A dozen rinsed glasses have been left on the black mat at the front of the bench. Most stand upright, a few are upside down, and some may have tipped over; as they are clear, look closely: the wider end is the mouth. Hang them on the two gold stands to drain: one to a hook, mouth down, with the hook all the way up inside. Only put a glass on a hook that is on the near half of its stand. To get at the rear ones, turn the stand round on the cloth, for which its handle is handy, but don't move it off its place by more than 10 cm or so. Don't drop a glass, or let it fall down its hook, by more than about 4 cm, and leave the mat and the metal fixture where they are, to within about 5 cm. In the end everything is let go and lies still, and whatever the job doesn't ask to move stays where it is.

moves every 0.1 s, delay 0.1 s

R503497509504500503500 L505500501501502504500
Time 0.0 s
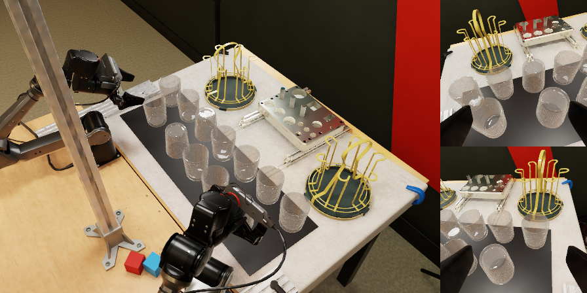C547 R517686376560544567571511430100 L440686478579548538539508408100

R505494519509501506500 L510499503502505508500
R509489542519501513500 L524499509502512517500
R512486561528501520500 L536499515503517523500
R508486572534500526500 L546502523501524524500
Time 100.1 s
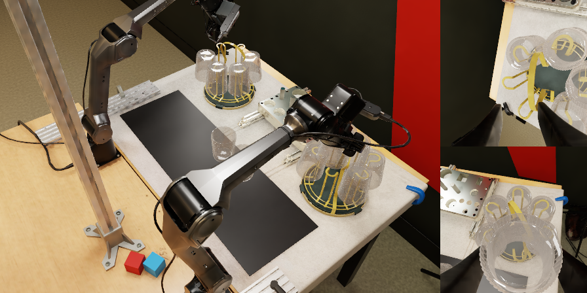C547 R571669411547574549573499432070 L509674540541585533449551431036

R500496500 L493517500496500506500
R500497500 L493517500496500506500
L494515499497500505500
L496510500498500504500
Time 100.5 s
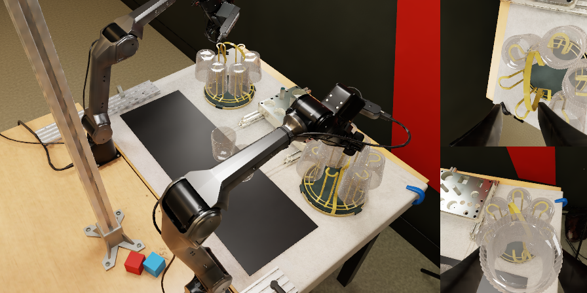C547 R571668411548573550573498432070 L508677540538587531447548430036

L497506500
L498503500
hold
hold
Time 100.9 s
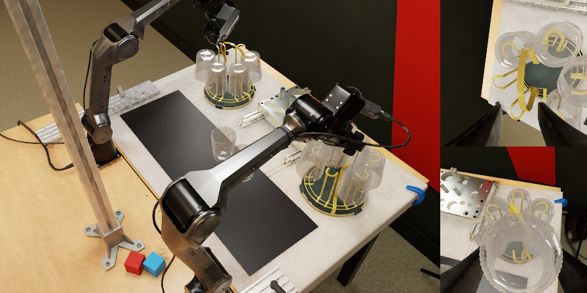C547 R571668411548573550573498432070 L507678540536588530446546430036

hold
R500507500 L502504502
R500513500 L503508503
R497529498501500499490 L506520507
R495544496 L509530511
R494551495501500500490 L512533512500499499500
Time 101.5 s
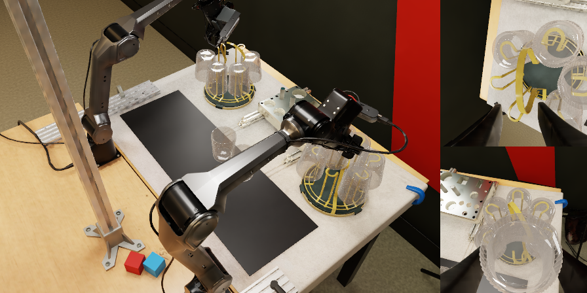C547 R570674410549571551573498432070 L508683541536588530446546429036

R495550496 L513531512
R500541500 L510519508
R504533505 L507509505
R508532508 L504502502501500498464
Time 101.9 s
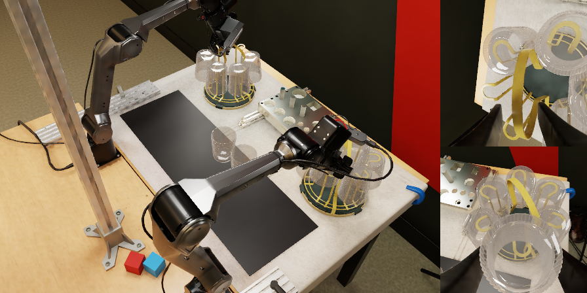C547 R569686410549570552573498432070 L510691544535589530446545429036

R508542509 L503499501501500498464
R505552506 L503499501501500498480
R502554503 L502499500501500499495
R500546501 L502499500501500499495
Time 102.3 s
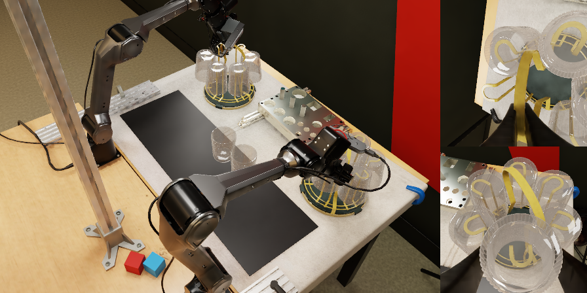C547 R572697412550569552573498432070 L511692544536589530447546428005

R499537501 L501499500501500499495
R499523501
R498514500
R498510500
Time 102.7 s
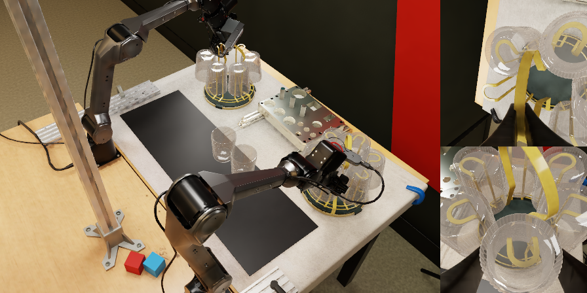C547 R573706412550569552573498432070 L511692544536588530448546428005

R497509500
R497510499
R497510499
R497509499
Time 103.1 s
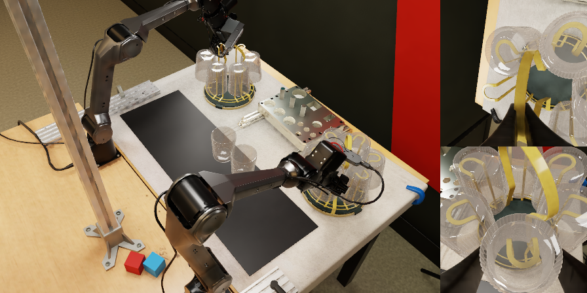C547 R573706412550569552573498432070 L511692544536588530448546428005

R498506500
R499503500
hold
hold
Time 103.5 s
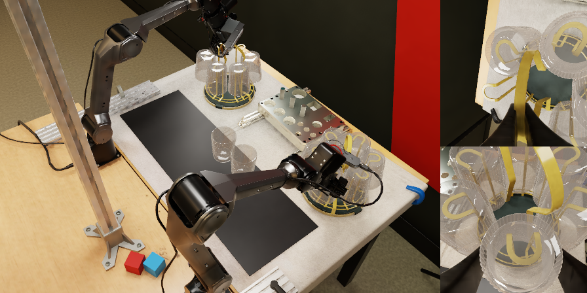C547 R572708412549571551573499432070 L511692544536588530448546428005

R500500500500500499514 L501499500499499500496
R500501499500500499510 L501499500498497499496
R497492495500500499507 L501499501496492497496
R491485491 L501499501494486495496
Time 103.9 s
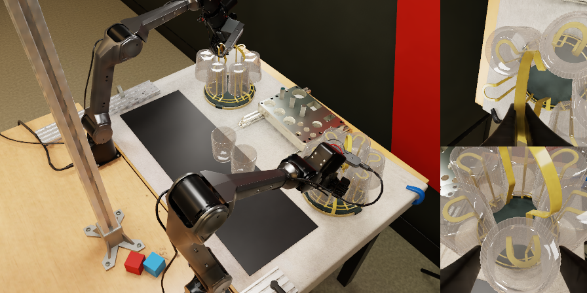C547 R573707412550569552573498432079 L511692544536588531449546428005

R483474487 L502499501490479492496
R478466486498499503500 L502499500487471489496
R469466502497494504500 L503499499483464486496
R462471518496490505500 L504499498480459484496
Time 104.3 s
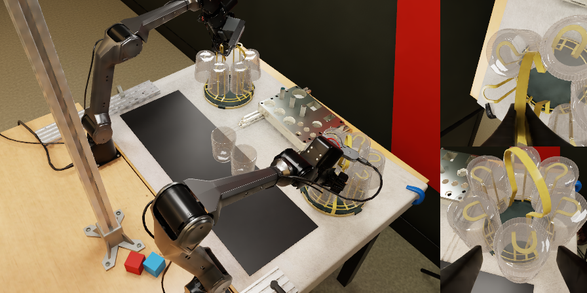C547 R568697410550568553574498432079 L511692545535588533463545419005

R450484538494485506500 L505499497478457482496
R443493549493483507500 L505498497477455481496
R439507550492483506521 L505498496477454480496
R438519548491484505521 L506497496477454479496
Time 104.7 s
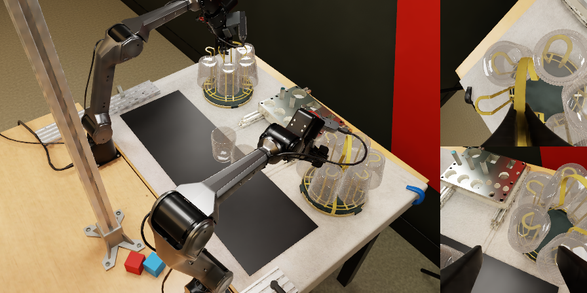C547 R552689424537572559585500447084 L511692546533588533506533406004

R438534540490485504510 L506498496476454479496
R437542536490485503500 L505497497476453479496
R443542527491487502500 L505497497477453480497
R449542520493489501500 L504496498477453480496
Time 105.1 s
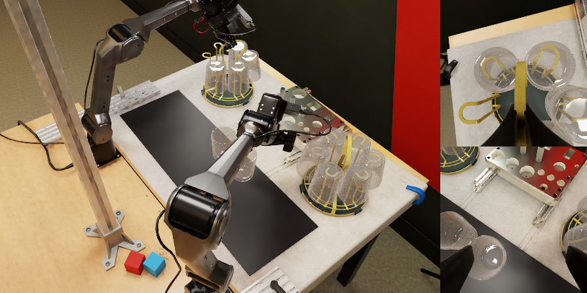C547 R531697439521577560594500466099 L511693546533589532552511416004

R463533511494493500500 L504496498477453480496
R476525505495496500500 L503497498478454481497
R489516500496499499500 L503496499480459483497
R497511497497500499500 L502496499482464485497
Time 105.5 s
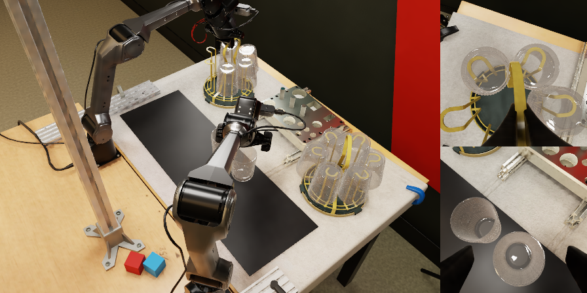C547 R518706445515580559597500476099 L512692547533589531586484452004

R500510496497501499500 L501496498486471487497
R501509495497501500500 L501497498488476489497
R501509495496501500500 L500497498490483492497
R501509495496501500500 L500497497492487494497
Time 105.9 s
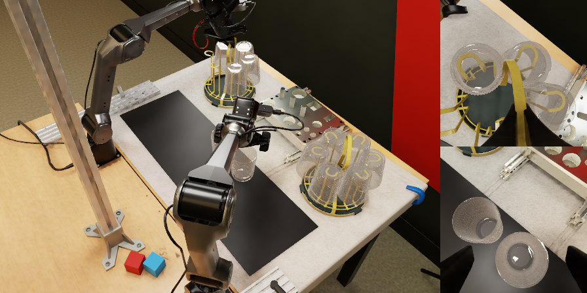C547 R517706445515579559597500476099 L513692547534589531592474472004

R501508496497501500500 L500497497494490495533
R500506496 L499497497494492496533
R500504497 L497491495495494497522
R500502498 L496485494496496497500
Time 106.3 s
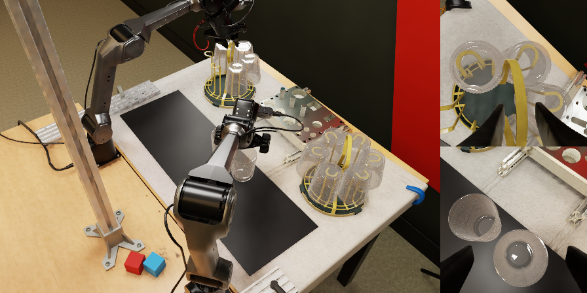C547 R518708444515580557597499475099 L513692547534589530593471480033

L491472490497497498500
L487460488498498499500
L488463488
L490472490
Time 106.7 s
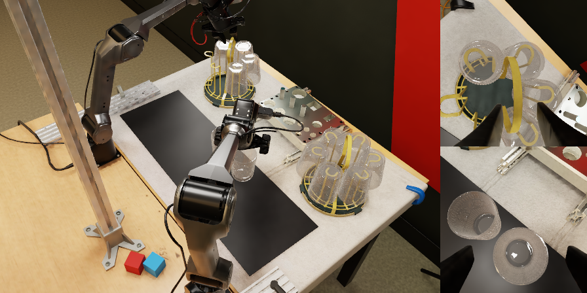C547 R518708444515581557597499475099 L510682545535589530593469482035

L494487493
L497496495
L498500497
L499499498
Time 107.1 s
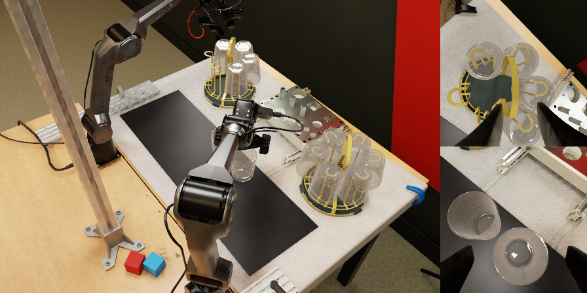C547 R518708444515581557597499475099 L509679544535589530593469482035

L499500498
L499500497
L500501498
hold
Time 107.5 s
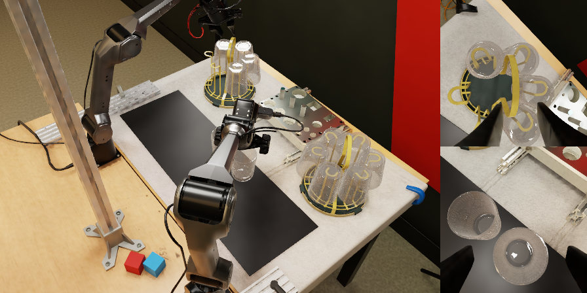C547 R518708444515581557597499475099 L508678544535589529594469483035

hold
hold
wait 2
R500507500 L507500493501500497500
R500513501 L513499487502501494500
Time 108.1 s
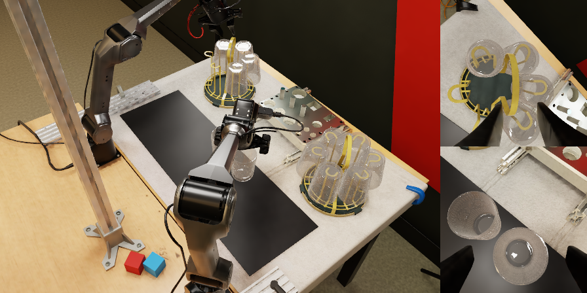C547 R518708444515581556597499475099 L508678543535589529594468484035

R500530502 L526496468503502486500
R500543504 L538491451505503479500
R500544504 L541488435504504473500
R500539505 L538487427504505470500
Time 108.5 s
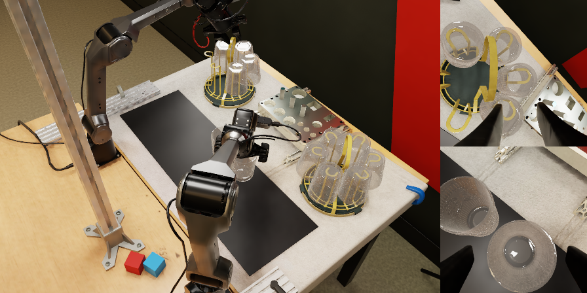C547 R517721443515582555597499475099 L517679529550581530586453481035

R500522505 L526490422501506468540
R500509505 L516491420499507468540
R500500504502499499460 L503494418496508468539
R500498504502499499460 L493495417494509468520
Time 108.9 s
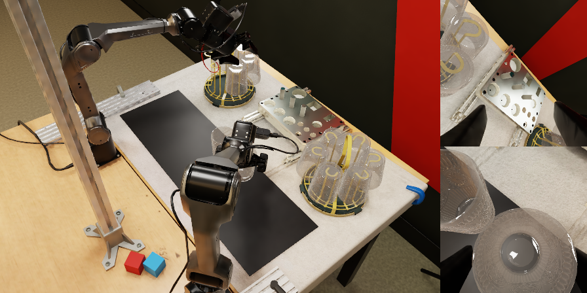C547 R517727444515582555597499475085 L522678502576560525565428477082

R500497503502499499460 L480497418491510468508
R499495503502500499460 L471499420489511468500
R499478502502501500460 L458502425487512469500
R499460502503501501460 L449504428485514469500
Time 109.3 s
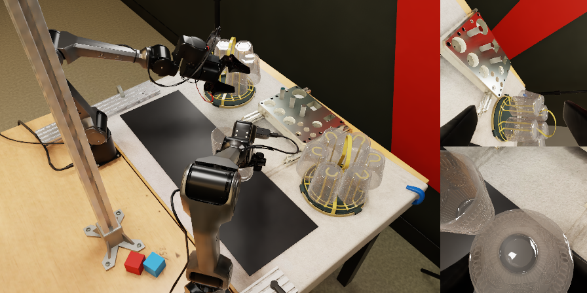C547 R518727444515582555597499475075 L515680479592538512539410481089

R497439497513509509490 L446505440485514473500
R495421496525517516490 L445505449485513476500
R492416491533523525490 L456502465489510481500
R489420484536524530490 L466500476492508486500
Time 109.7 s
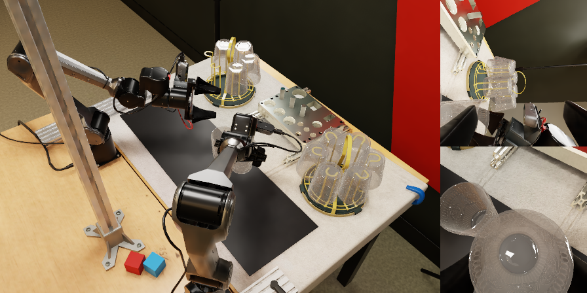C547 R516709440515575565590517460075 L495684458599509491509400495089

R488431486537521533490 L481497489496504491500
R489437490537518534490 L490497495498502495500
R491448502536514535490 L496497498499501497500
R493454511536511535490 L497498498
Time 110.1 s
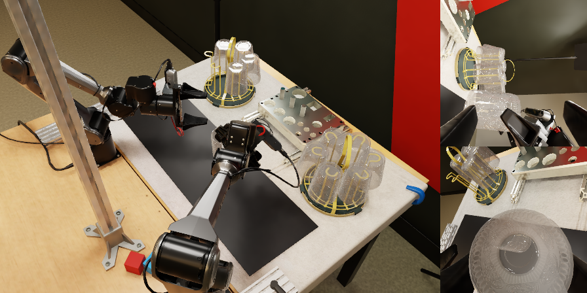C547 R514695435512556582567557451075 L491683455599503488503400499089

R495463519535508534490 L497499498
R496468523534505534490 L497500498
R496472520532502532490 L498500498
R495474515531499531490
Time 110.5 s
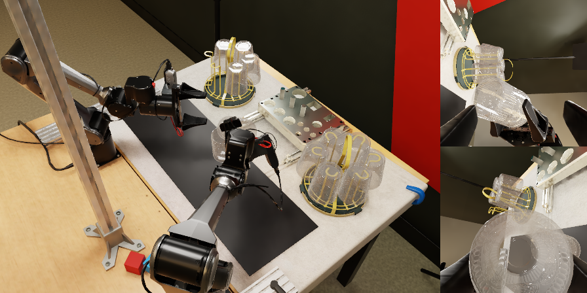C547 R513690439508531595531590469075 L491683455599501488501400500089

R494475508526497525490
R493475503523496520490
R495476501517496511490
R496478500512497505490
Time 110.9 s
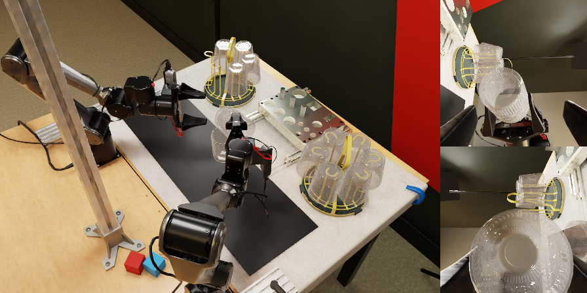C547 R511688442503508600500600492075 L490683455599501487501400500089

R497481501508497501490
R498483501507498499490
R498484501506498498490
R498484500506498498490
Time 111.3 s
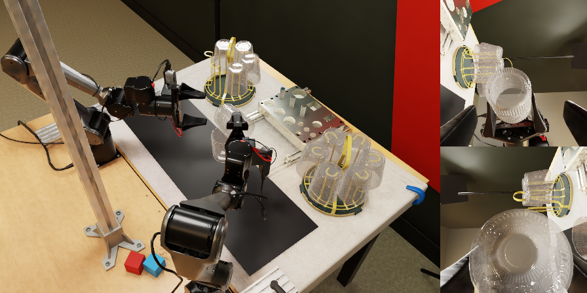C547 R511687442502505600498600495075 L490683455599501487501400500089

R498487500505498498490
R499489500504499499490
R500492501
R500494501
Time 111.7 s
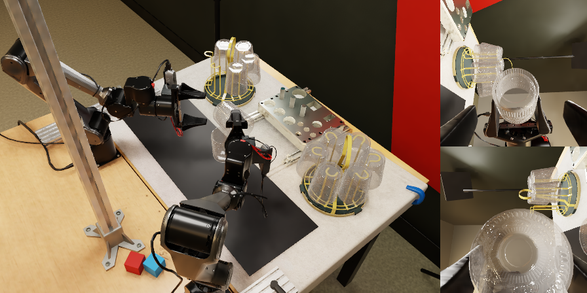C547 R511685442500502600499600498075 L490683455599501487501400499089

R500495501
R500497500
R500498500
hold
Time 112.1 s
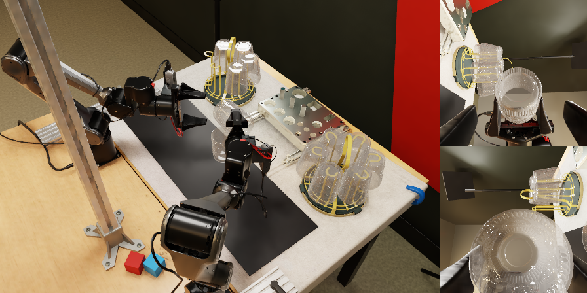C547 R511684442500501600500600499075 L490683455599501487501400499089

hold
L506500499
L512500497
L527499492
L541497488501502500500
L541495490
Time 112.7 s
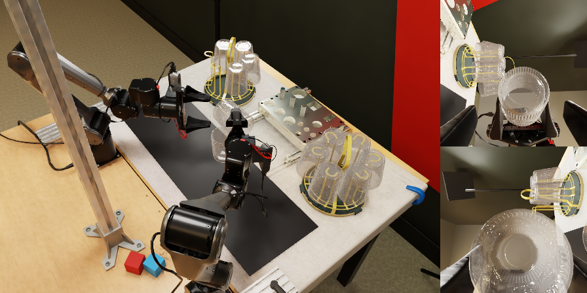C547 R511684442500501600500600499075 L495684453599502486502400499089

L534495492
L521496496
L512497498
L506498499500500499460
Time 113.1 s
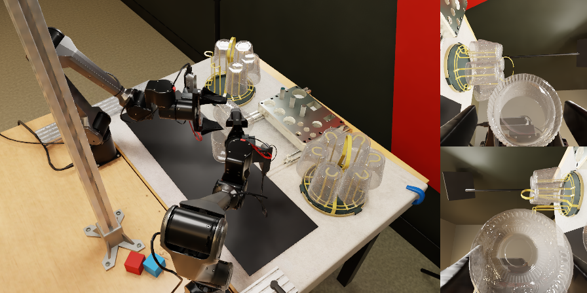C547 R511684442500501600500600499075 L505684450599502485502400498089

L504498500500500499460
L503498500500500499460
L503501500500500501460
R500499500500500500526 L503501500500500501460
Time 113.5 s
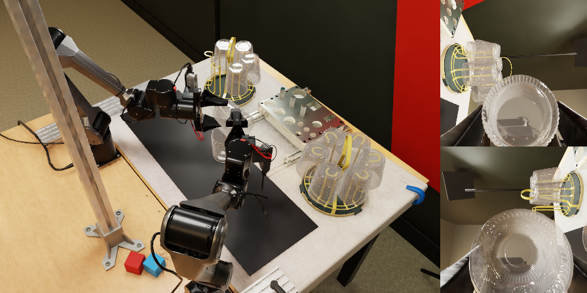C547 R511684442501501600500600499075 L505683450599501485500400498069

R500499499500500500526 L502501500499500501460
R502500490500500500521 L500501503
R504504480 L497497506
R508508472496500497500 L496497519505498501490
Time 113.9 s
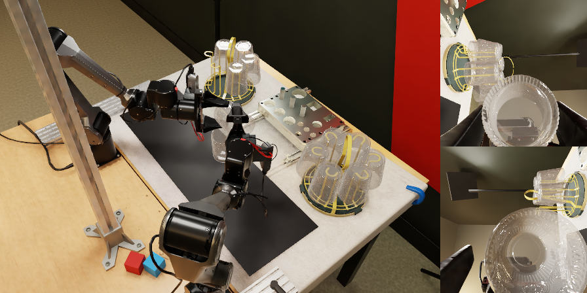C547 R511681441500499600500600501100 L506683450599502484501400499069

R512512467493501495500 L495499535511495503490
R513519490486501485500 L505498558527491510490
R511523514480501476500 L514497571541489516490
R505533536473498469500 L512484575547494519490
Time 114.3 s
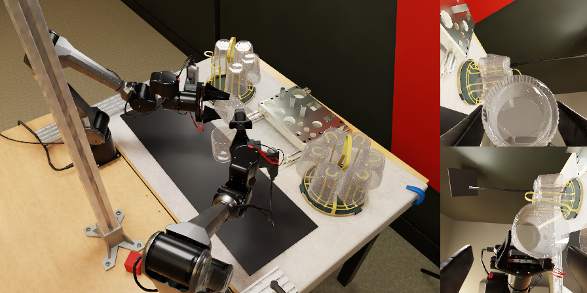C547 R514679436500504600514599496100 L508686466598516495515404476069

R502541545469496465500 L505472575548498520490
R496549545466493462500 L493468575545502521490
R493553541465490460500 L485468574542504523490
R489555534464485458500 L481470573537507523490
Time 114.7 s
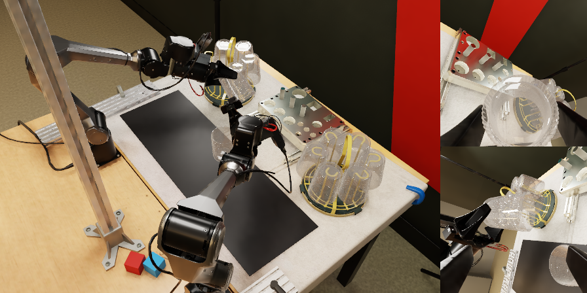C547 R514684450500528596549584475100 L509680489592538508534430438069

R486556528463482458500 L480472573534509524490
R483555520463477458500 L479476574530512524490
R482554514463474458500 L479478576527514523490
R483550506467474463500 L474481574523517522490
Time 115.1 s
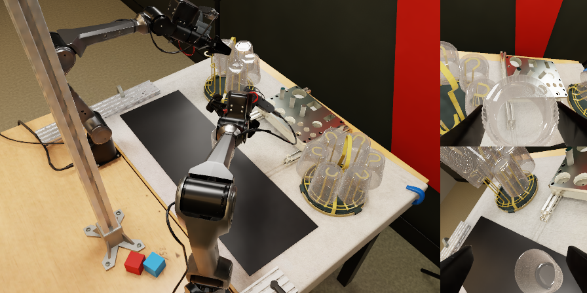C547 R508695463501558581586542469100 L504673516579558518541470414069

R485545500470476468500 L469483571520518520490
R490537494476483478500 L467486557516517516490
R495531491481488484500 L467487545512515512490
R500525490487494491500 L476489527507511507490
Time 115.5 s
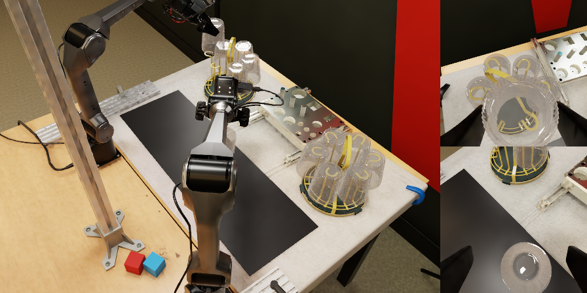C547 R502703467504576565599504489100 L493671543566573519527500404069

R502522490490497495500 L484489513504508503490
R502520490492500498500 L493489502502505499490
R502519490492500498500 L498488498501503497490
R502519490492500498500 L500488497501502497490
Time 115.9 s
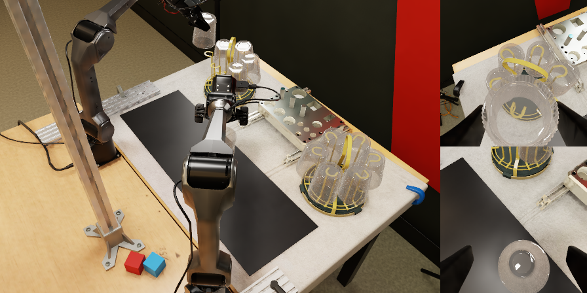C547 R502704467505577563600501492100 L490671547563576517521504402069

R502519490492500498500 L500487497501502497490
R502516492494500499500 L500488496501501497490
R501511494496500500500 L500488496500501496490
R500506496 L500489496500501497490
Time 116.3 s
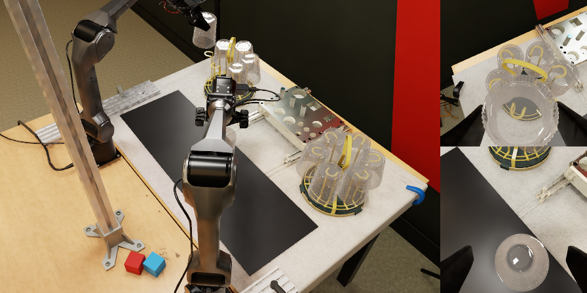C547 R502707465505580559600499492100 L490671547564576516520503402069

R500504497 L499490497
R500503498 L499492498
R500502499 L499496499
R500501499
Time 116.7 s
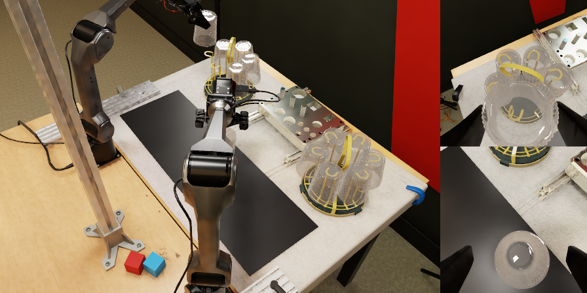C547 R502708465505581558600499492100 L490668546565574515519503402069

hold
hold
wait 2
R501506500 L500506502500499500490
R501513500 L499512504500498500490
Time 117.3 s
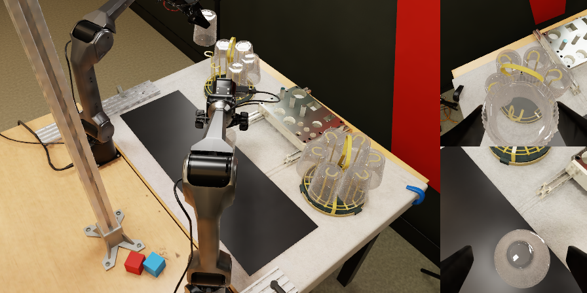C547 R502709464505581558600499492100 L490668546565574516519503402069

R501529501 L498529507501495500490
R501542503 L498542510501492500490
R501545503 L500550510501493500490
R501540503 L502552509501494500490
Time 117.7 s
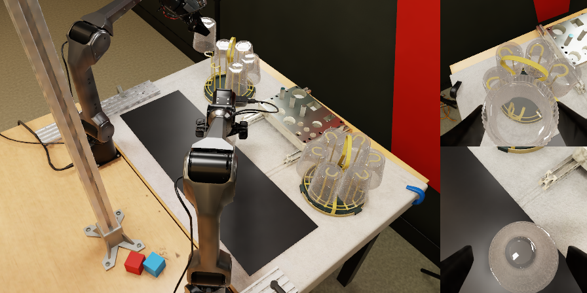C547 R502721463505582556600499492100 L489680547565574518524503403069

R501522504 L504550507502496500490
R501508505503500500500 L506549506502497500490
R501499506503500500460 L504546505
R501497505503500500460 L504542505
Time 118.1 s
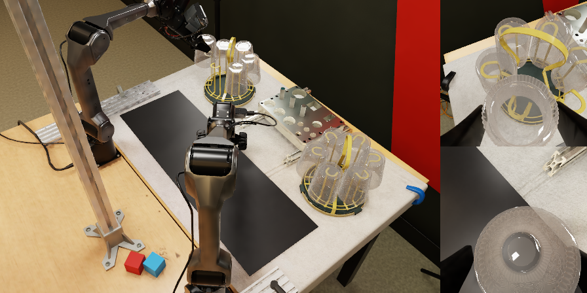C547 R502728463505582557600499492093 L489694548564574520526504404069

R501496504502500500460 L503534503
R500495503502500500460 L503527503
R501478503502501501460 L502517502
R501462503503502502460 L502511502
